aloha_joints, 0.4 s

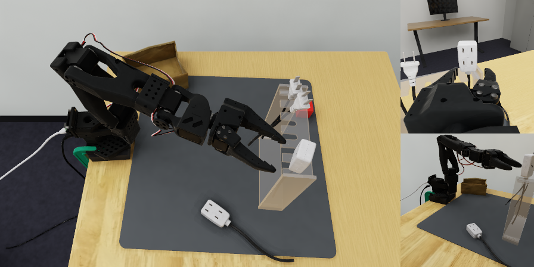R joints 26 -24 40 -12 -90, 261 -135 207, 89 -44 -7, -45 -89 -5, 36. Camera 151 -293 578, 3 45 -89, 100 -7 0
[0.458, -0.421, 0.703, -0.207, -1.579, 0.32]

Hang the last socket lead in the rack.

[0.558, -0.348, 0.398, 0.653, -1.589, 0.33]
